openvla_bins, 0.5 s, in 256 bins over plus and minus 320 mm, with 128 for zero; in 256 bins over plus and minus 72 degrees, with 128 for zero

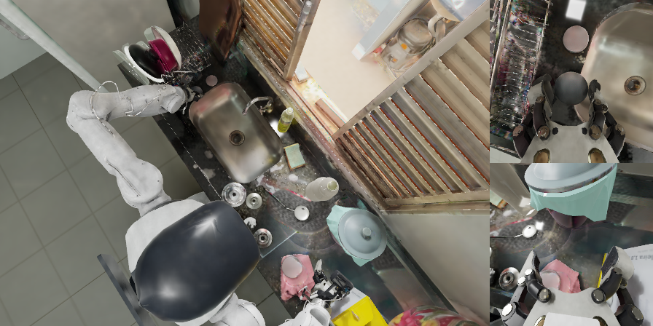R 336 409 991, 53 -50 68, 75 65 -10, 120. L -234 -349 1260, 31 -38 87, 80 60 -2, 65. Camera 1222, 0 -19 -98

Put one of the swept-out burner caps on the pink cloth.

134 139 102 128 130 135 255 151 175 109 128 135 168 53
